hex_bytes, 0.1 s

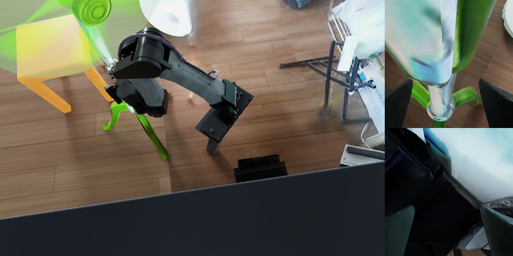R -5 379 -314, 67 53 -51, -61 0 -79, 87. L -275 741 459, -59 20 78, 79 -5 61, 86. Camera 698, 0 94 34, 100 0 0

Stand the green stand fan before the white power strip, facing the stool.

8008008008008008000008298026FD7EB790749002
